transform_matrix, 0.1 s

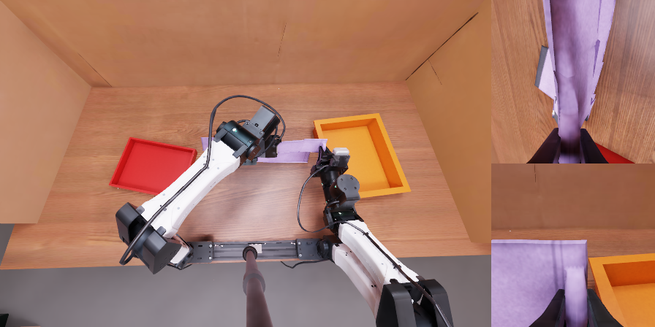R 323 -241 179, 99 -1 -17, -1 -100 2, 11. L 325 30 212, 41 1 -91, -91 1 -41, 11. Camera 63 32 796, 33 -1 -94, -2 -100 0
right matrix: 0.170 -0.008 0.985 0.323 0.015 -1.000 -0.011 -0.241 0.985 0.017 -0.170 0.179; gripper: 0.011
left matrix: 0.000 -0.913 0.408 0.325 -1.000 0.007 0.014 0.030 -0.015 -0.408 -0.913 0.212; gripper: 0.011

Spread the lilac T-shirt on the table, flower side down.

right matrix: 0.259 0.002 0.966 0.302 0.007 -1.000 0.000 -0.238 0.966 0.006 -0.259 0.154; gripper: 0.000
left matrix: 0.010 -0.915 0.404 0.297 -1.000 -0.006 0.012 0.031 -0.008 -0.404 -0.915 0.190; gripper: 0.000
